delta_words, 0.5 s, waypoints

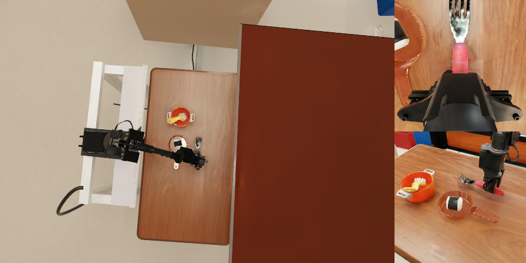R -2 1263 -14, 0 100 1, 99 0 -15, 22. Camera 1300, 0 100 8, 100 0 0

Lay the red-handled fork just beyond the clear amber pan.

R left 2 down 15 near 4 ccw 3 close 22
